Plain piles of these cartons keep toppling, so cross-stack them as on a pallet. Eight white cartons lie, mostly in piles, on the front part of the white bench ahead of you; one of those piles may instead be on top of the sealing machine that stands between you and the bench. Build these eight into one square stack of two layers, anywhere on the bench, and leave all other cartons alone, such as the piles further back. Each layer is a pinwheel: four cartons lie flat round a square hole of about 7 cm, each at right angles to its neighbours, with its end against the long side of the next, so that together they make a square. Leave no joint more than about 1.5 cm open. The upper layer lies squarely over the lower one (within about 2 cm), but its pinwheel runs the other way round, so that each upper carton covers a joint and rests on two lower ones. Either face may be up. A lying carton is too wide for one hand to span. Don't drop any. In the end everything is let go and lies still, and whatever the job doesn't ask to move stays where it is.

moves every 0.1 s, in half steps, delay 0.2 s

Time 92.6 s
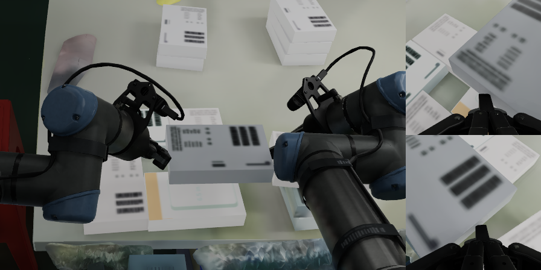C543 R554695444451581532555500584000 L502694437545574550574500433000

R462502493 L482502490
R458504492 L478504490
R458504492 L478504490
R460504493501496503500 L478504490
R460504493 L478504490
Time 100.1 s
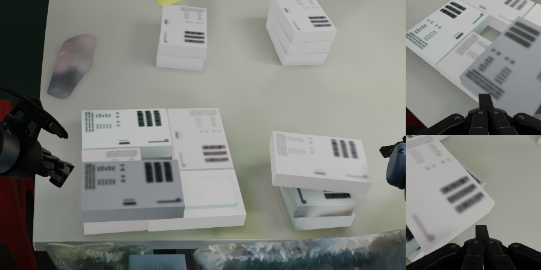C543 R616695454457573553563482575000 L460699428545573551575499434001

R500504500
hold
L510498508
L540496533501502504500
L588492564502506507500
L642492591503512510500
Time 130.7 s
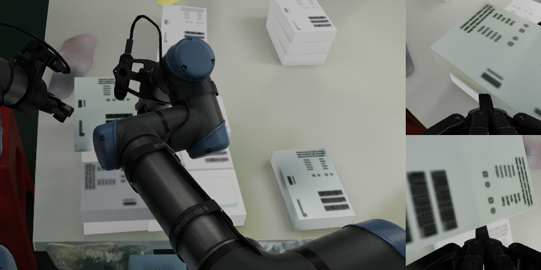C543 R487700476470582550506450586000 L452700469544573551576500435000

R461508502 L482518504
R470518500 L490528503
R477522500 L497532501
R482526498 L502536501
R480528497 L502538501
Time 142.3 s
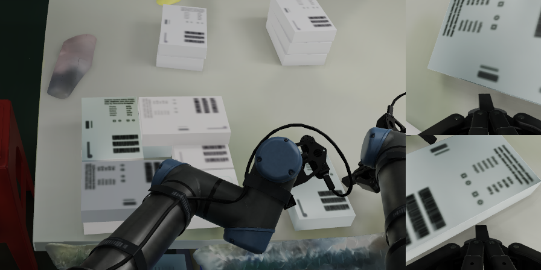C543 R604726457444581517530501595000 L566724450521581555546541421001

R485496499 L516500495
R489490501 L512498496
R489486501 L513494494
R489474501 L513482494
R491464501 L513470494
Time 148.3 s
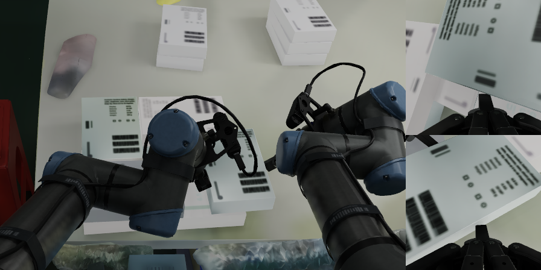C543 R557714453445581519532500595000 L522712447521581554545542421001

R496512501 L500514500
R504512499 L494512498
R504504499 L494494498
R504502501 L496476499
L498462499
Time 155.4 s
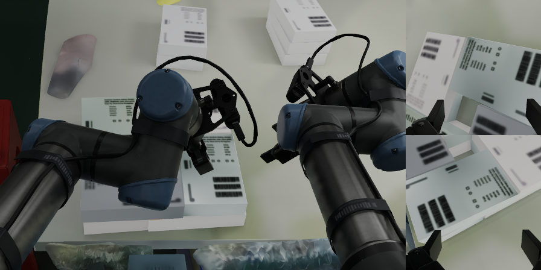C543 R553695450445581519532500595087 L518688442522581555545542421087

hold
hold
hold
hold
hold
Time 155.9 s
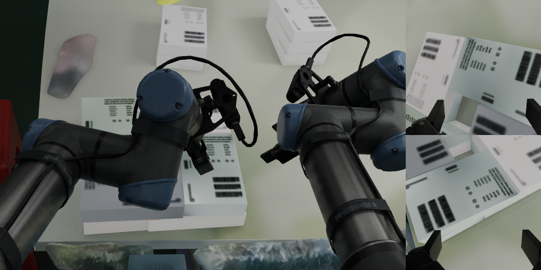C543 R553695450445581519533500595087 L518688442522581555545542421087

done
